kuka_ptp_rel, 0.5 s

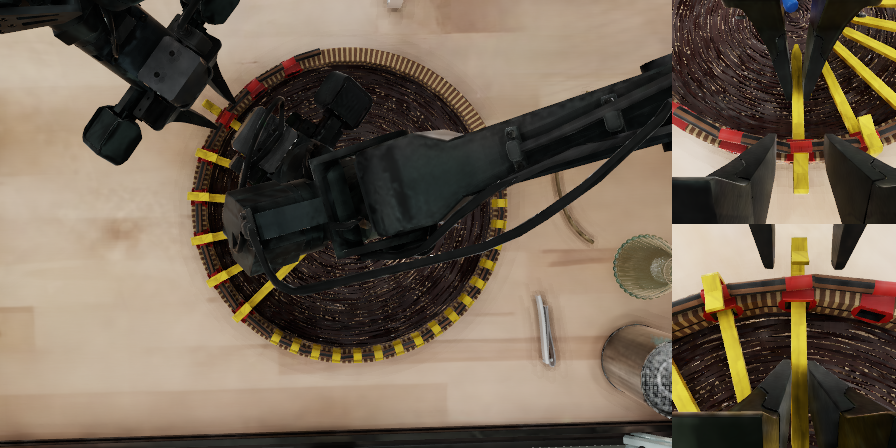R joints 14 130 93 -27 29 44, -49 59 42, 37 49 -79, 81 -59 1, 7. L joints 12 91 45 -15 28 41, -15 104 75, -38 -51 -77, -80 60 0, 25. Camera -127 -4 701, 0 -1 -100, -2 -100 1

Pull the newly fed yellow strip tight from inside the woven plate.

R: PTP_REL {A1 0.42, A2 -0.52, A3 -0.87, A4 0.16, A5 0.16, A6 0.46}
R: GRIP(0.0)
L: PTP_REL {A1 -0.58, A2 2.34, A3 -1.40, A4 4.05, A5 -0.26, A6 -0.58}
L: GRIP(25.7)
